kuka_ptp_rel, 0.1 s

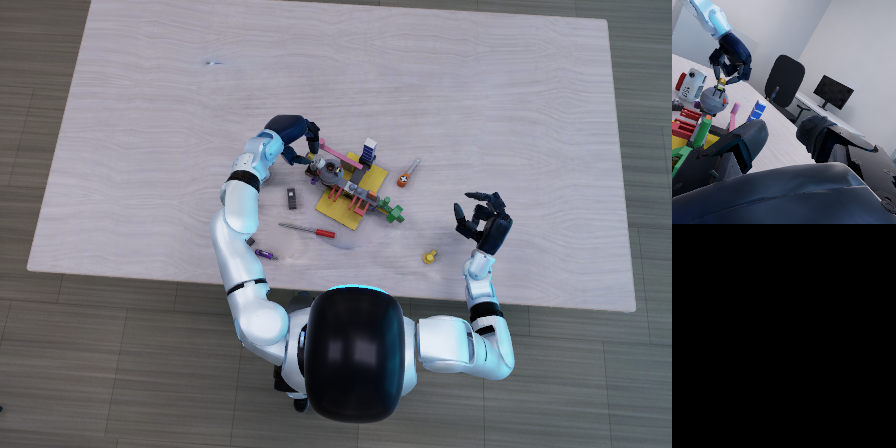R joints 1 -43 10 6 27 -37 -34, 280 -230 190, 63 77 13, 63 -60 50, 22, tips -17 75 127, -15 104 125, -51 51 53. L joints -89 42 -111 56 -52 -17 -9, 393 99 131, -28 -41 -87, 88 -48 -6, 17, tips 1 71 125, 2 95 130, 43 43 56. Camera 31 27 996, 23 1 -97, 3 -100 0

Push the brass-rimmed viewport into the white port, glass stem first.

R: GRIP(27.3)
L: PTP_REL {A1 0.02, A2 0.00, A3 -0.06, A4 -0.04, A5 0.02, A6 -0.18, A7 0.11}
L: GRIP(0.0)
